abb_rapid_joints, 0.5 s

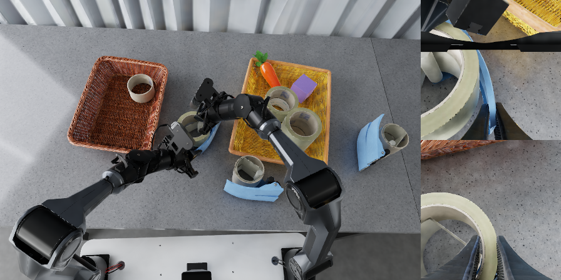R joints 24 115 -90 33 44 -58, 429 -17 74, 30 56 -77, 88 -47 0, 14. L joints -33 100 -50 -94 21 105, 321 -5 44, 42 -65 -63, -83 -56 3, 5. Camera -2 -1 868, 40 -5 -92, -4 -100 4
T_ROB_R: MoveAbsJ [23.6,115.0,-90.1,32.8,43.9,-57.8], vmax, fine, tool0;
T_ROB_R: g_MoveTo 13.8;
T_ROB_L: MoveAbsJ [-33.0,100.0,-50.4,-94.0,20.8,105.5], vmax, fine, tool0;
T_ROB_L: g_MoveTo 5.2;

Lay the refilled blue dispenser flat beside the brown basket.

T_ROB_R: MoveAbsJ [23.6,115.0,-90.0,32.8,43.9,-57.8], vmax, fine, tool0;
T_ROB_R: g_MoveTo 28.8;
T_ROB_L: MoveAbsJ [-33.0,100.0,-50.3,-94.0,20.9,105.4], vmax, fine, tool0;
T_ROB_L: g_MoveTo 0.0;
